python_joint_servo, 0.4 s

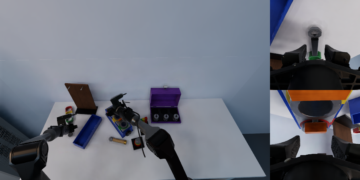R joints 37 134 -105 5 13 -3, 501 93 111, 63 50 -60, -60 80 3, 61. L joints 13 104 -47 12 8 -19, 379 388 41, 48 16 -86, -32 95 0, 44. Camera -60 -53 916, 67 -2 -74, -3 -100 0
right.servo_j([0.653, 2.334, -1.832, 0.094, 0.232, -0.044])
right.gripper.move(0.061)
left.servo_j([0.221, 1.822, -0.828, 0.210, 0.139, -0.330])
left.gripper.move(0.044)

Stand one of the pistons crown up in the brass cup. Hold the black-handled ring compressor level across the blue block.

right.servo_j([0.515, 2.111, -1.572, -0.097, 0.323, 0.275])
left.servo_j([0.220, 1.894, -0.820, 0.391, 0.068, -0.513])
